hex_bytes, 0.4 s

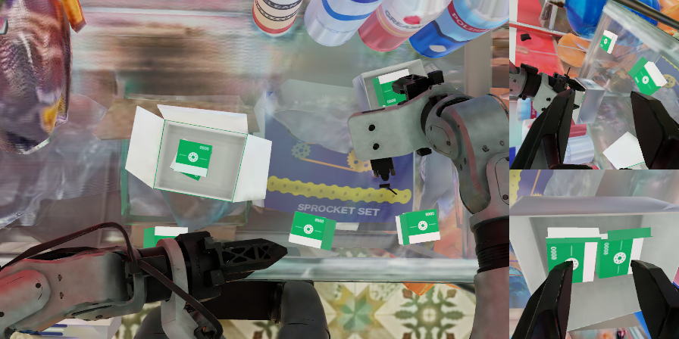R 207 661 83, -8 97 25, -25 -26 93, 41. L 39 575 -82, 90 43 6, -39 86 -32, 43. Camera 699, 5 100 1, 100 -5 0

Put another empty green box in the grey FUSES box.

80E78E7C17FA7FC8007B98008008008008008007BE
